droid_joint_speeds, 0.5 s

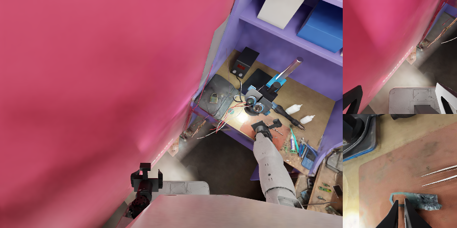R joints 1 -9 -13 53 -48 0 -7, 509 -482 15, 68 -36 -64, -69 -59 -41, 8. L joints -49 9 -12 -113 9 22 -16, 214 162 161, 65 0 -76, 0 -100 0, 89. Torso joints -30. Base. Camera 162 60 992, 38 0 -92, 1 -100 0

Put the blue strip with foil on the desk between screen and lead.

[0.04, 0.12, -0.08, 0.09, -0.03, 0.14, -0.19, 0.92, 0.00, 0.00, 0.00, 0.00, 0.00, 0.00, 0.00, 0.01, 0.000, 0.000, 0.000, 0.000]
